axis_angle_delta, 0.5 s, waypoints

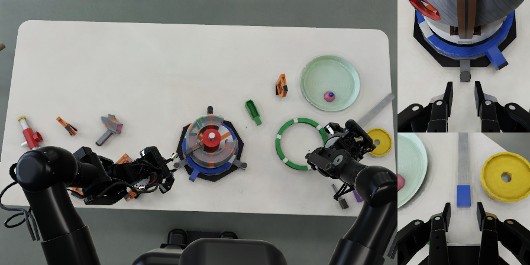R 436 -412 44, 42 -45 -78, -73 -68 0, 41. L 309 124 80, 27 -42 -87, -84 -54 -1, 30. Camera 140 29 1358, 21 1 -98, 5 -100 0

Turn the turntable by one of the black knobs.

right position: 0.0 0.0 0.0; gripper: 4.0
left position: 0.6 -1.3 -2.5; rotation: -0.46 0.56 -0.69 0.1; gripper: 3.1
